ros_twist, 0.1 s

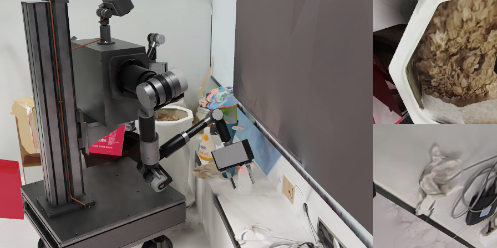R 357 -425 153, 8 -49 -87, 40 -78 48, 82. L 465 418 322, -1 -2 -100, 69 -73 1, 82. Camera -706 -1507 952, 55 76 -34, 81 -59 0

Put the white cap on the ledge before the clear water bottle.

right_twist: {linear: {x: 0.108, y: 0.260, z: -0.020}, angular: {x: -0.97, y: -0.08, z: 1.48}}
right_gripper: {position: 0.082}
left_twist: {linear: {x: 0.000, y: 0.000, z: 0.000}, angular: {x: 0.00, y: 0.00, z: 0.00}}
left_gripper: {position: 0.082}
